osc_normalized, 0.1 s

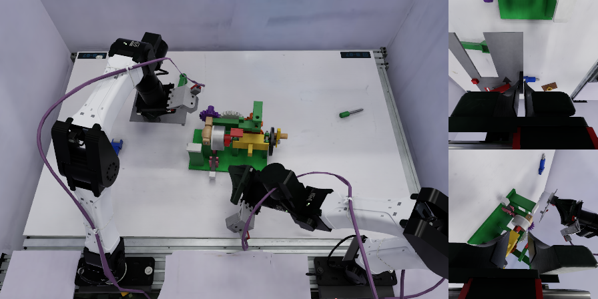R 225 -5 129, 40 76 -50, 11 51 86, 39. L 387 219 166, 2 -14 -99, -100 7 -3, 8. Camera -155 3 955, 48 2 -88, 0 -100 -2

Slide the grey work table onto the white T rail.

[0.000, 0.000, 0.000, 0.000, 0.000, 0.000, 0.05, -0.060, -0.040, 0.009, 0.002, 0.010, -0.016, 1.00]
